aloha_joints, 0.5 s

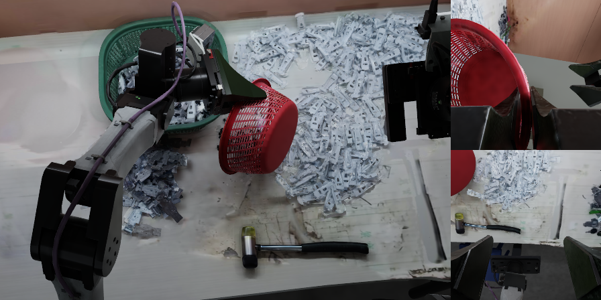R joints -10 85 110 -86 -5 -10, 277 -286 319, 49 0 -87, 2 -100 1, 87. L joints -19 120 84 13 61 -72, 414 -76 197, 12 -97 -19, 7 -19 98, 10. Camera -6 26 963, 39 -4 -92, -11 -99 0
[-0.336, 2.096, 1.460, 0.227, 1.072, -1.251, 0.12, -0.178, 1.482, 1.926, -1.508, -0.084, -0.174, 1.00]

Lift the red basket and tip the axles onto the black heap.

[-0.317, 2.128, 1.461, 0.326, 1.127, -1.339, 0.00, -0.178, 1.482, 1.926, -1.508, -0.084, -0.174, 1.00]
